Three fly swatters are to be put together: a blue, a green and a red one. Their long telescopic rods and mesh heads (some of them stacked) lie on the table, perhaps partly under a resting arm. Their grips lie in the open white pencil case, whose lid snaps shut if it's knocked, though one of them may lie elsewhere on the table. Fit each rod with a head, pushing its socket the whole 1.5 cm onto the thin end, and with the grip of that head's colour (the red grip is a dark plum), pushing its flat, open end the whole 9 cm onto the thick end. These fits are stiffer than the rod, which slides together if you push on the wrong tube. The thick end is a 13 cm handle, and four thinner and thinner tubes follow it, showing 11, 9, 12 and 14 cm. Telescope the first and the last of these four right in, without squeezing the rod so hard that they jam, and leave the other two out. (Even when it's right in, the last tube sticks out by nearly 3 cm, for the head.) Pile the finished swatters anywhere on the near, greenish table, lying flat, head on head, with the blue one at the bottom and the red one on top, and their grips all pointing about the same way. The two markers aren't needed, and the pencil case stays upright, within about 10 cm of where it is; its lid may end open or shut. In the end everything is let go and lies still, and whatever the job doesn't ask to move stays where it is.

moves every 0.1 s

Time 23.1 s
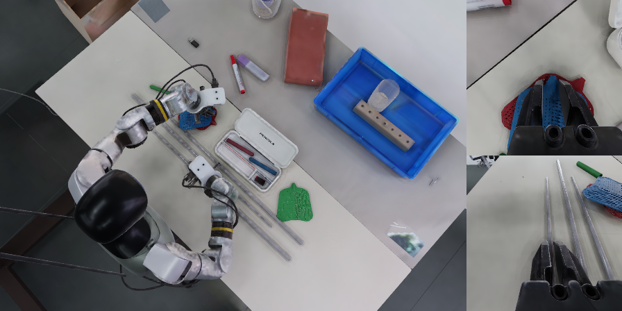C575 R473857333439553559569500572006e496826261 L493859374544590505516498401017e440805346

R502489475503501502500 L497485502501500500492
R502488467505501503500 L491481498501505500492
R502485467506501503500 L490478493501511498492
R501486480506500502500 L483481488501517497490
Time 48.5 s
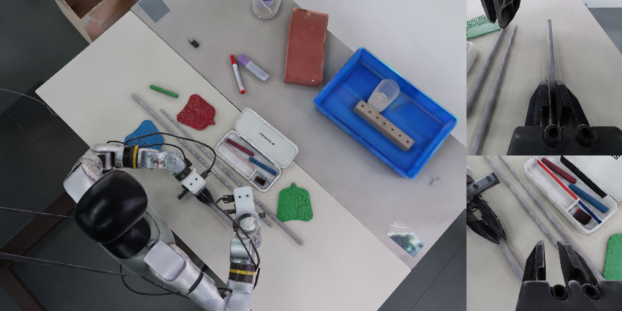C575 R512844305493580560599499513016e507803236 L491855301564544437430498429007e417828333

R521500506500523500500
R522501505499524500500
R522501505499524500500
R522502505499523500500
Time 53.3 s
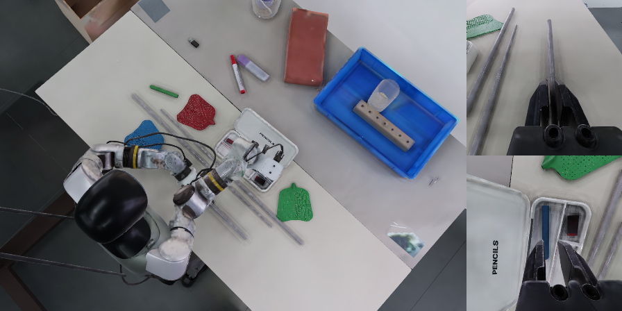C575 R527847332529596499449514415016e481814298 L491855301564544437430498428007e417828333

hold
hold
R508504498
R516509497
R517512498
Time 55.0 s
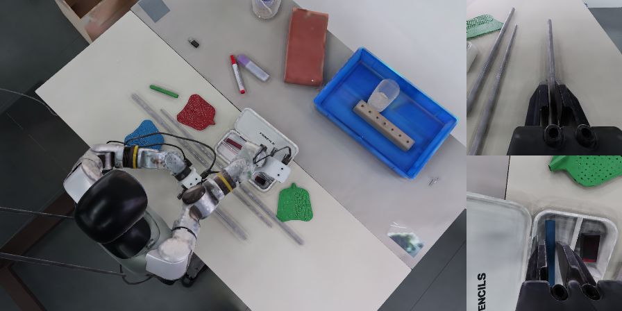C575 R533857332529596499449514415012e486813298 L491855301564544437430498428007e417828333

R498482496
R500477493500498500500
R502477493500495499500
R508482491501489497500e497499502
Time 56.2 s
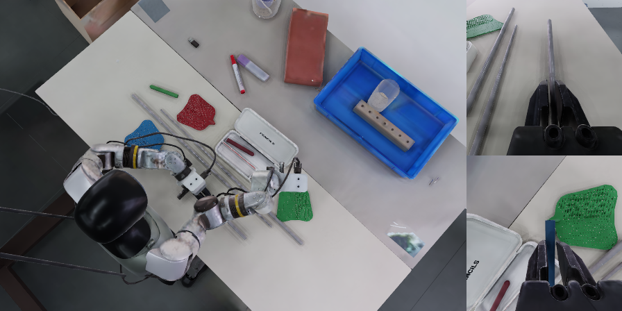C575 R543846319538591514497517401012e492816291 L491855301564544437430498428007e417828333

R499497486499476495500
R497498487499477495500
R496499489499480496500
R496497494500484497500
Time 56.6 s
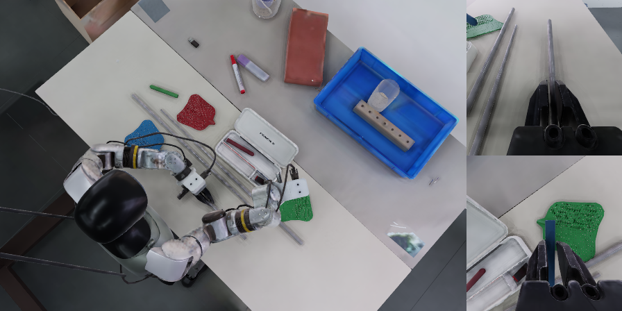C575 R544845312540589522526512404012e498820282 L491855301564544437430498428007e417828333

R494498501502489499500
R496499498502491499500
R498500494501491499500
R499499492500490498500
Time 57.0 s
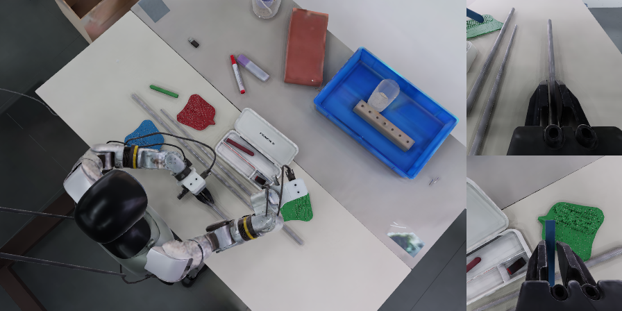C575 R543845311539588526538510408012e500821276 L491855301564544437430498428007e417828333

R497500493501489499500
R497500495501492500500
R498499498502496500500
hold
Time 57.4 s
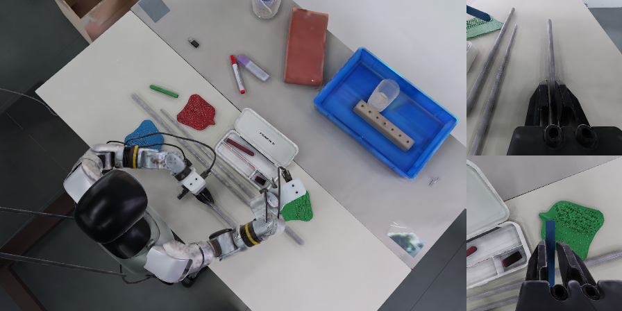C575 R542845310538588529547509412012e502821271 L491855301564544437430498428007e417828333

R501499498
R502499497
R502499497
R502499497
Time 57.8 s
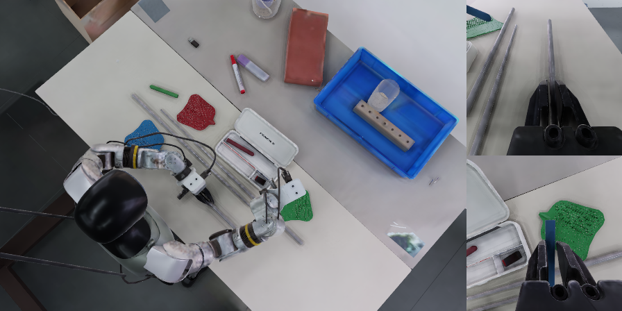C575 R542845310538588530547510412012e502821271 L491855301564544437430498428007e417828333

R502499498
hold
hold
hold
R499500494499492498500
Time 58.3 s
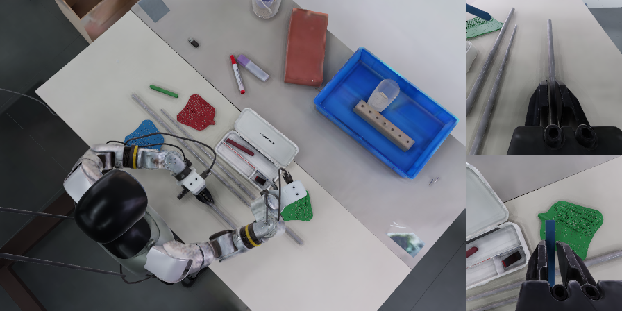C575 R542845309538587531547511412012e503820269 L491855301564544437430498428007e417828333

R498500488498484496500
R497499485497478495500
R493499489498476495500
R494501487497477495500
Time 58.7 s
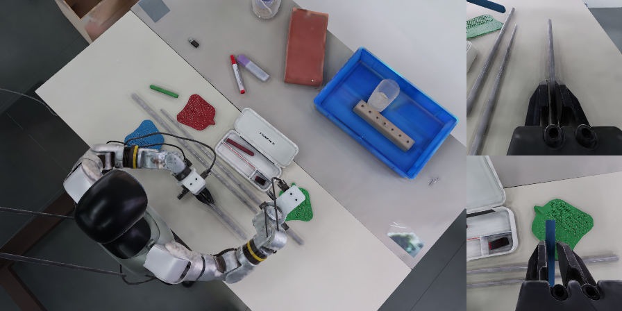C575 R541844303535586537567505426012e507816256 L491855301564544437430498428007e417828333

R495501486497478495500e509475457
R496500486497478496500e508468459
R494500488498477497500
R493501488498478498500
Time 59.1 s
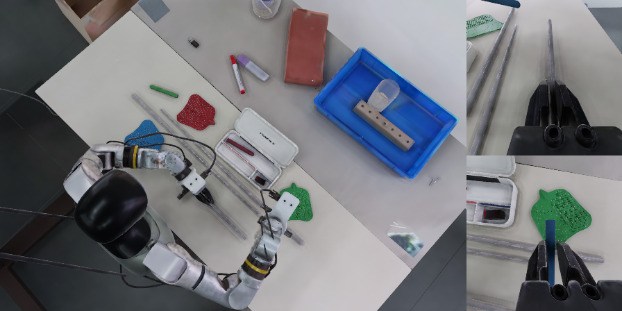C575 R539845297527587541585499448012e509806243 L491855301564544437430498428007e417828333

R496500486497478498500
R497499485496479498500
R498498484496479497500
R497499484496479498500
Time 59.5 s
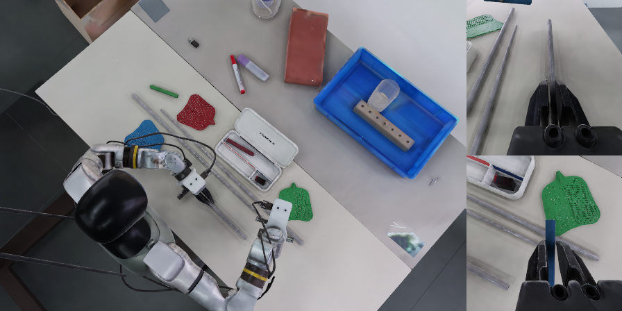C575 R535846290515590541596497473012e509797236 L491855301564544437430498428007e417828333

R498498484496478497500
R500497484496478497500
R500497483496478496500
R501497483496479496500
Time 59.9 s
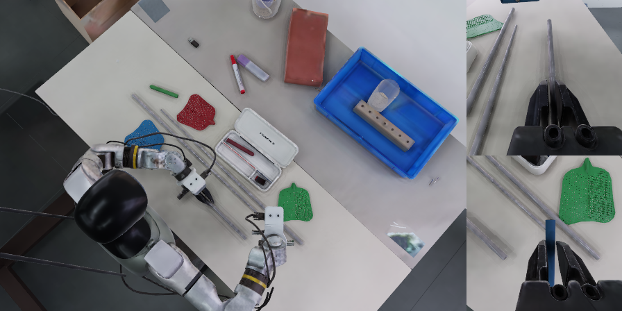C575 R531847284503592538600497501012e507790232 L491855301564544437430498428007e417828333

R502497483496479496500
R503496484497479496500
R503496483496478496500
R503496482496478495500
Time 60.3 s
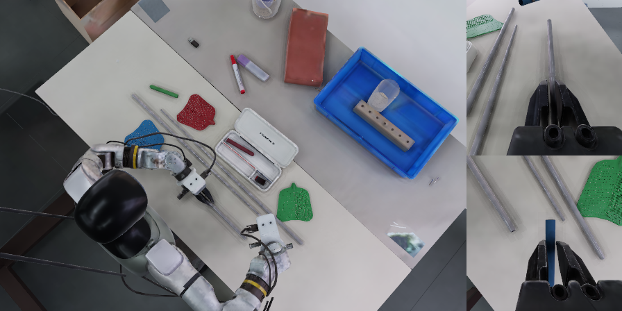C575 R528847277493594533596498528012e506785231 L491855301564544437430498428007e417828333

R504496483496478495500
R503496482496478495500
R503496483496478495500
R502497481495479496500
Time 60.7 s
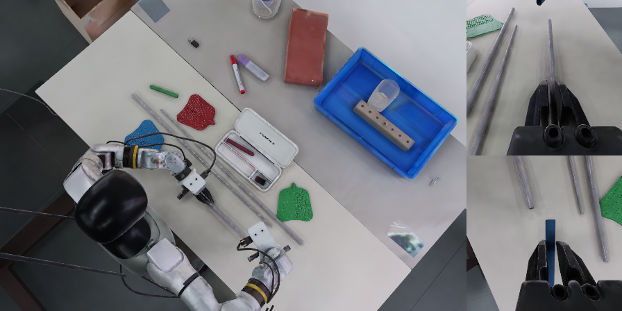C575 R526847271486596525584499554012e505782230 L491855301564544437430498428007e417828333

R503497484496480496500
R505498488497487496500
R504501492497490496500
R503503495497492496500
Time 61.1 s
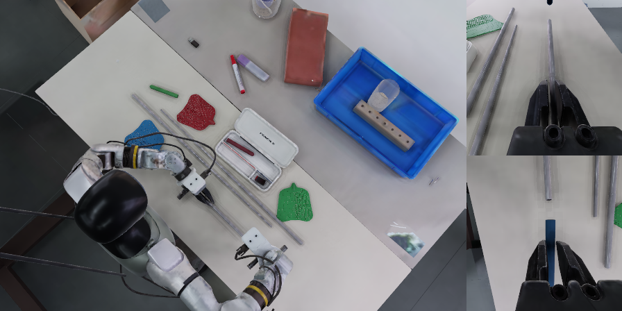C575 R525847267483597519573500568012e505781230 L491855301564544437430498428007e417828333

R503503496498495497500
R502504498499498498500
R502504501
R502504502
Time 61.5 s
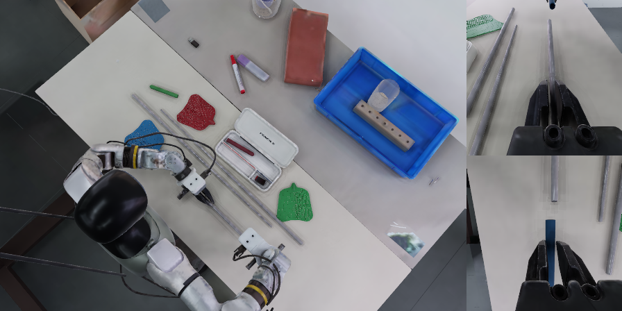C575 R523849267483597517570500571012e505783230 L491855301564544437430498428007e417828333

R502505502499501497500
R503504501499501497500
R505502500
R507501499499502498500
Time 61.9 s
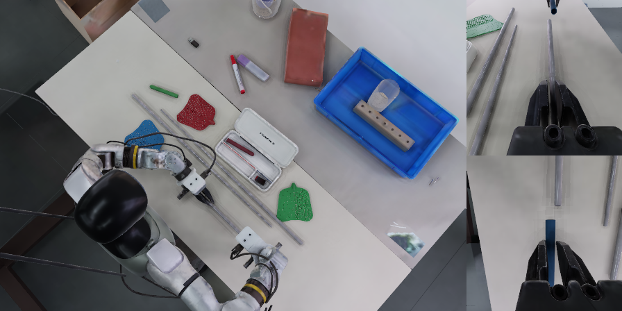C575 R522850268482597516570501572012e505784230 L491855301564544437430498428007e417828333

R507500500
R507499499500502498500
R507499497499502497500
R507498499
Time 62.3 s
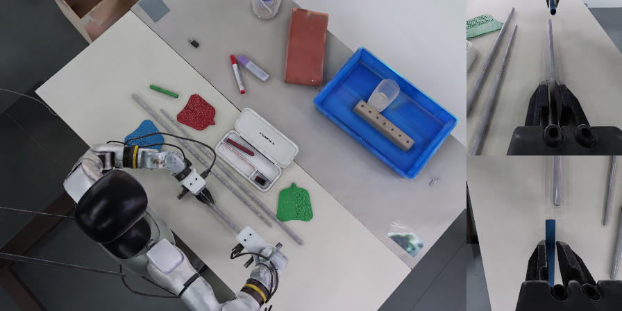C575 R522851268483597516570501571012e505784230 L491855301564544437430498428007e417828333

R506499500
R503500499
hold
hold
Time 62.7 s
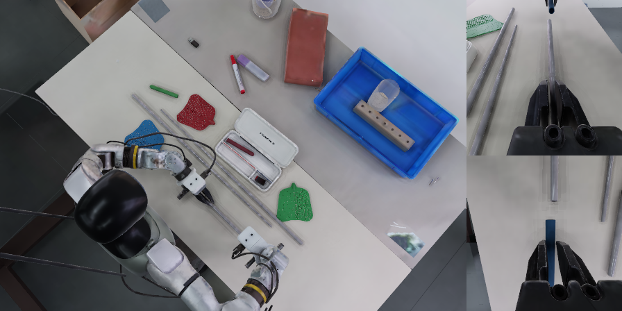C575 R523850268485598516571500571012e505784230 L491855301564544437430498428007e417828333

hold
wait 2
R498504506
R496508510
R494510511
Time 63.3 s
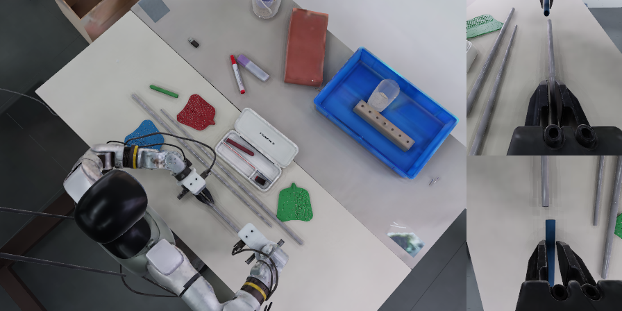C575 R524851271486597518571497570012e506786230 L491855301564544437430498428007e417828333

R492508505
R494503504
R494501503
R493501504
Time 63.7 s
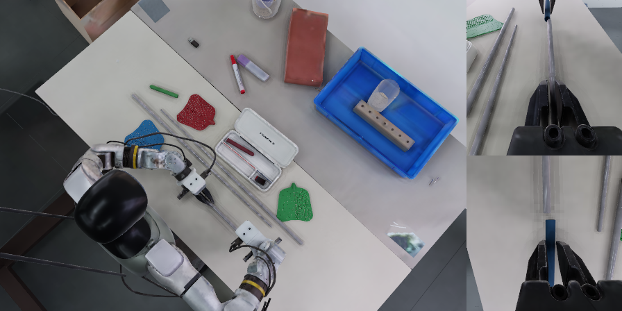C575 R522853272486598516571499570012e506788231 L491855301564544437430498428007e417828333

R493501505
R494500506
R494500507
R493501507
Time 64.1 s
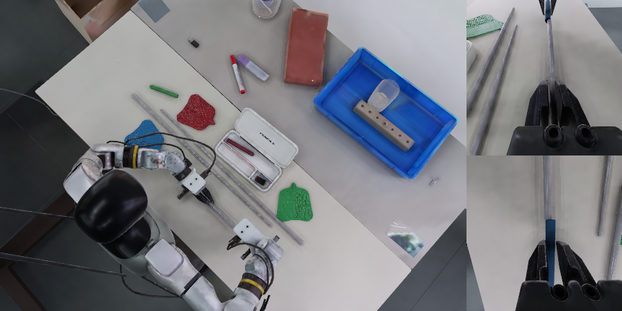C575 R521853273486598515572500570012e506789231 L491855301564544437430498428007e417828333

R493501506
R494501505
R494500505502497502500
R495500505502497502500
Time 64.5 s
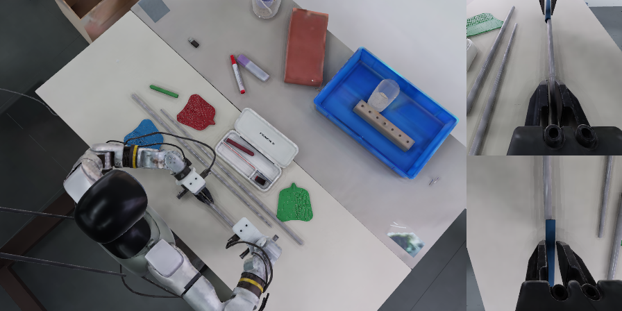C575 R520853273487598515572500570012e506789231 L491856302564545437430498428007e417827333

R495499505502497501500
R495499505502498501500
R495499504
R495499504
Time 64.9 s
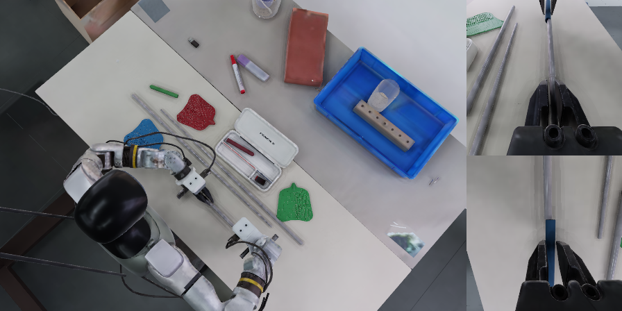C575 R520853274487598515571499570012e506789231 L491856302564545437430498428007e417827333

R496499503
R496499503 L501499499
R496500503
R496500503
R497499503 L501499499
R497499503
R497500503 L501499499
R497500503 L501499499
R497499503
R497499503 L501499498
R497499503 L501499499
R502499497 L501499499
R508498491 L501499498
R513494485 L501499499
